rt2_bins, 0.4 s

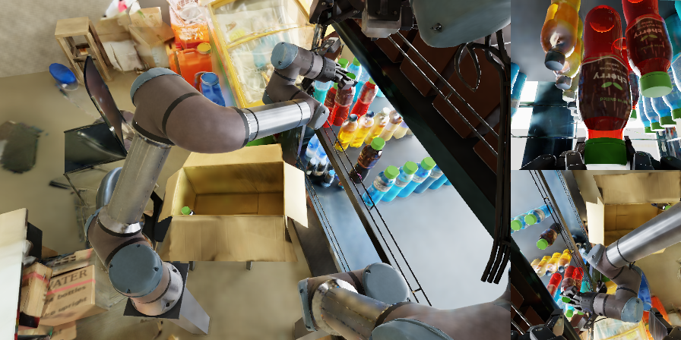R 334 -126 654, 50 -3 -86, 1 100 -2, 87. L 667 -280 313, 32 -84 -45, 94 35 2, 41. Camera -173 18 932, 57 1 -82, 6 -100 3

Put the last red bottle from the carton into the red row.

0 128 128 128 128 128 128 1 130 126 110 128 128 128 252
